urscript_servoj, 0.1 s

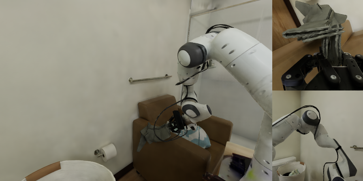R joints -4 46 -31 -127 135 127 -28, 503 -298 -55, 75 1 -66, 58 -48 66, 36. Camera 131 530 458, 64 -73 -24, -75 -66 1
servoj([-0.0741, 0.8036, -0.5376, -2.2232, 2.3542, 2.2096, -0.4937])
rq_move(151)

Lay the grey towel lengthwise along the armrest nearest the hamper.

servoj([-0.0930, 0.8173, -0.5516, -2.2561, 2.3678, 2.1652, -0.5489])
rq_move(255)
